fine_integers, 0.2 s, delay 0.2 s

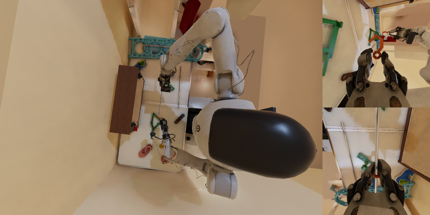R 337 -275 195, 8 41 -91, 100 1 9, 7. L 299 4 169, 27 -93 -24, -3 -26 96, 23. Camera 323 -55 1189, 1 -4 -100, -99 -12 0
33685,-27547,19478,-19930,-20559,-5247,680,29943,394,16886,18186,1649,2774,2304

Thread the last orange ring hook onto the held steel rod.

33592,-26393,18980,-19839,-20564,-5174,0,30370,1030,17902,16959,3465,2412,736
